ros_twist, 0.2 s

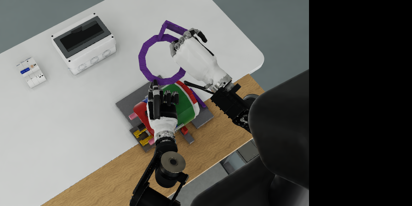R 446 -112 384, 62 -21 -75, 54 81 22, 22, tips -110 116 151, -124 163 166, -106 114 121, -122 112 104, -143 110 95. L 425 3 316, 82 -11 57, 54 -18 -82, 8, tips 48 120 186, 51 165 196, 52 125 145, 71 130 131, 93 133 126. Camera 27 244 1173, 36 -22 -91, -52 -85 0

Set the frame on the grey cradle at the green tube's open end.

right_twist: {linear: {x: 0.039, y: -0.012, z: -0.046}, angular: {x: -0.01, y: 0.00, z: 0.00}}
right_gripper: {position: 0.027}
right_thumb: {thumb_x: 0.000, thumb_y: 0.000, thumb_z: 0.000}
right_index: {index_x: 0.000, index_y: 0.000, index_z: 0.000}
right_middle: {middle_x: 0.000, middle_y: 0.000, middle_z: 0.000}
right_ring: {ring_x: 0.000, ring_y: 0.000, ring_z: 0.000}
right_little: {little_x: 0.000, little_y: 0.000, little_z: 0.000}
left_twist: {linear: {x: 0.000, y: 0.000, z: 0.000}, angular: {x: 0.00, y: 0.00, z: 0.00}}
left_gripper: {position: 0.000}
left_thumb: {thumb_x: 0.000, thumb_y: 0.000, thumb_z: 0.000}
left_index: {index_x: 0.000, index_y: 0.000, index_z: 0.000}
left_middle: {middle_x: 0.000, middle_y: 0.000, middle_z: 0.000}
left_ring: {ring_x: 0.000, ring_y: 0.000, ring_z: 0.000}
left_little: {little_x: 0.000, little_y: 0.000, little_z: 0.000}
